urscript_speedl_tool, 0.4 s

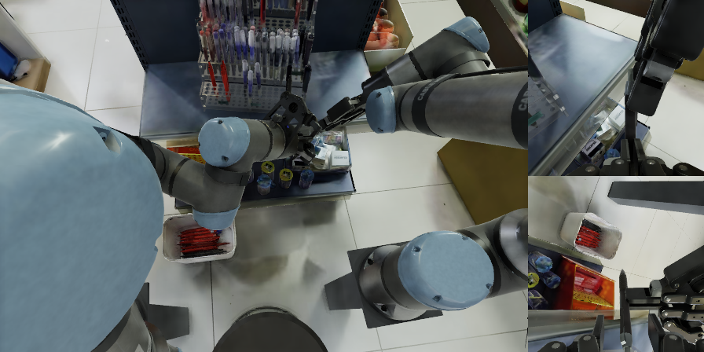R 143 590 400, -73 67 -15, -55 -70 -45, 43. L 102 617 378, 55 71 44, 63 0 -78, 8. Camera 1250, 0 91 42, 100 0 0

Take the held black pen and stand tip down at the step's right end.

speedl(in_tool([0.000, 0.000, 0.000, 0.00, 0.00, 0.00]), a=5) # right
rq_move(127) # right
speedl(in_tool([0.001, -0.001, -0.001, 0.00, 0.00, 0.00]), a=5) # left
rq_move(255) # left
